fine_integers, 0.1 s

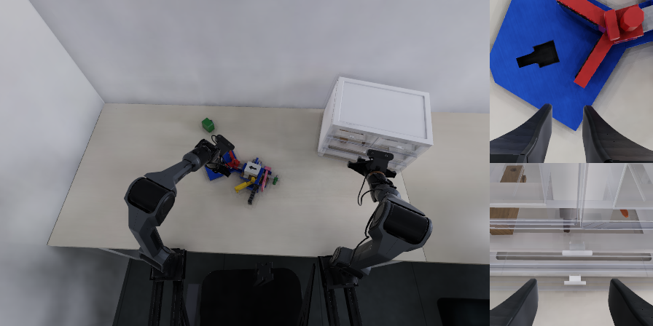R 375 -433 127, 79 -18 -58, -23 -97 -1, 53. L 359 155 91, 27 2 -96, -62 -77 -19, 22. Camera -93 13 992, 46 2 -89, 3 -100 -1
37497,-43327,12706,26895,-3233,13896,5339,35921,15490,9122,-28275,10254,-3774,2246

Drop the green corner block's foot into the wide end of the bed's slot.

37477,-43319,12683,26901,-3235,13888,5452,36920,15161,8998,-30217,7216,-4094,2228
